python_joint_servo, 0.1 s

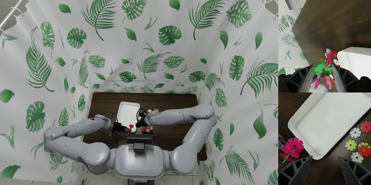R joints 2 -53 -36 -116 124 16 -26, 320 21 115, 15 45 -88, 59 -75 -29, 43. L joints 19 -18 26 -109 78 -25 23, 276 91 117, 1 -82 -58, 37 54 -76, 31. Camera -122 -12 1320, 52 3 -85, 3 -100 -1
right.servo_j([0.029, -0.928, -0.623, -2.025, 2.169, 0.286, -0.459])
right.gripper.move(0.043)
left.servo_j([0.333, -0.318, 0.446, -1.910, 1.355, -0.438, 0.401])
left.gripper.move(0.031)

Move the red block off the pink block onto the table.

right.servo_j([0.009, -0.952, -0.611, -1.926, 2.097, 0.332, -0.418])
right.gripper.move(0.044)
left.servo_j([0.332, -0.320, 0.446, -1.908, 1.352, -0.444, 0.396])
left.gripper.move(0.024)
